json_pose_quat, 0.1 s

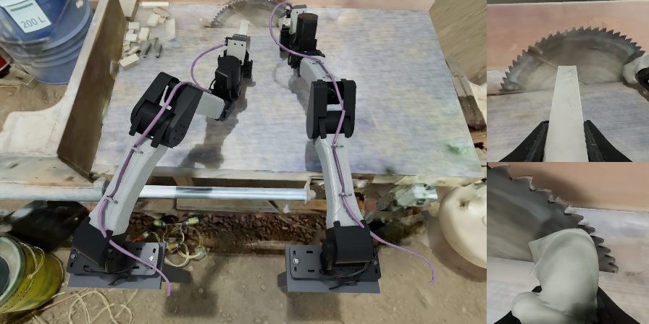R 751 -189 29, 92 14 -36, 15 -99 0, 33. L 627 -21 66, 99 -14 -4, -14 -99 -2, 23. Camera -63 -41 726, 41 0 -91, 2 -100 0
{"right": {"position": [0.751, -0.189, 0.029], "rotation": [0.042, -0.823, -0.059, -0.564], "gripper": 0.033}, "left": {"position": [0.627, -0.021, 0.066], "rotation": [0.042, 0.720, -0.060, 0.690], "gripper": 0.023}}

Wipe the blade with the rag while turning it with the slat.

{"right": {"position": [0.751, -0.189, 0.028], "rotation": [0.043, -0.823, -0.060, -0.563], "gripper": 0.000}, "left": {"position": [0.615, -0.022, 0.092], "rotation": [0.051, 0.704, -0.057, 0.706], "gripper": 0.000}}
